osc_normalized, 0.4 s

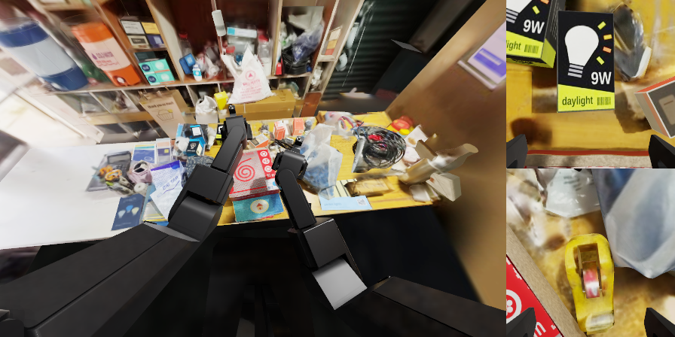R 515 -114 116, 40 -18 -90, -41 -91 0, 71. L 671 105 126, 48 9 -88, 21 -98 1, 80. Base. Camera 220 27 617, 50 0 -86, 0 -100 0

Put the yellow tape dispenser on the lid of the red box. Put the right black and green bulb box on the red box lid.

[0.002, -0.003, -0.030, -0.003, 0.017, -0.001, -0.41, 0.020, -0.007, -0.044, -0.014, 0.035, 0.015, -0.60, 0.000, 0.000, 0.000]
